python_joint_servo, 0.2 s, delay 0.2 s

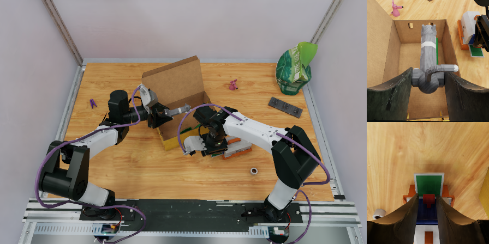R joints 43 98 69 -57 -7 -65, 230 -107 58, -4 13 -99, 95 32 0, 28. L joints -14 85 40 29 56 12, 330 86 168, 33 -93 -15, -94 -34 2, 43. Camera -162 10 956, 50 2 -87, 1 -100 -1
right.servo_j([0.748, 1.715, 1.206, -0.991, -0.116, -1.136])
right.gripper.move(0.028)
left.servo_j([-0.240, 1.482, 0.701, 0.504, 0.975, 0.215])
left.gripper.move(0.043)

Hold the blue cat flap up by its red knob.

right.servo_j([0.749, 1.721, 1.213, -0.997, -0.117, -1.134])
right.gripper.move(0.018)
left.gripper.move(0.000)
